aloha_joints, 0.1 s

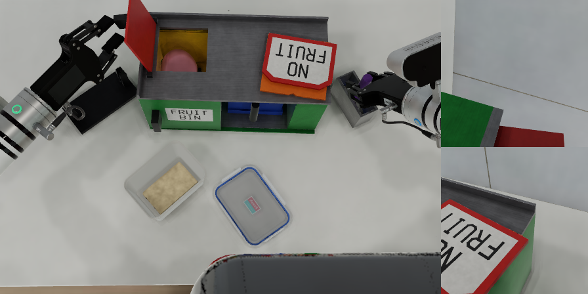R joints 37 74 23 88 13 -23 -109, 446 -201 95, 61 27 -75, 41 -91 0, 37. L joints -16 -102 -75 -36 16 -62 28, 474 201 207, 78 -63 -1, 19 22 96, 32. Camera 101 44 791, 32 -1 -95, -2 -100 0
[-0.278, -1.782, -1.313, -0.626, 0.277, -1.077, 0.483, 0.53, 0.653, 1.286, 0.406, 1.539, 0.229, -0.394, -1.901, 0.62]

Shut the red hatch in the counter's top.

[-0.326, -1.802, -1.319, -0.590, 0.274, -1.064, 0.490, 0.53, 0.640, 1.257, 0.411, 1.583, 0.228, -0.410, -1.898, 0.64]
